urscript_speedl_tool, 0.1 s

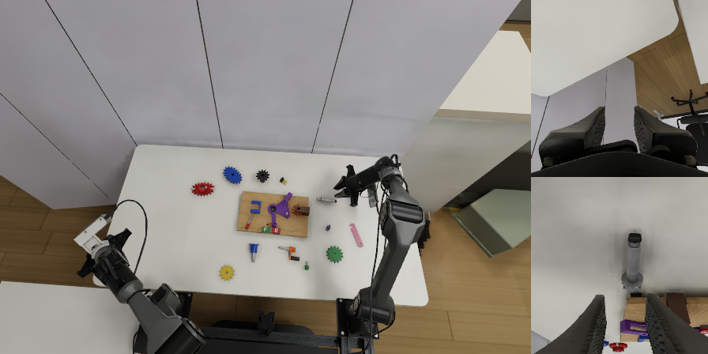R 292 1023 511, -53 85 3, -5 0 -100, 28. L -474 884 256, -53 73 43, -64 -1 -77, 32. Camera 1091, 1 87 49, 100 -1 0

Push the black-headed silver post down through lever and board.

speedl(in_tool([0.008, 0.002, 0.027, 0.03, -0.10, 0.04]), a=5) # right
rq_move(184) # right
speedl(in_tool([0.000, 0.000, 0.000, 0.00, 0.00, 0.00]), a=5) # left
rq_move(173) # left
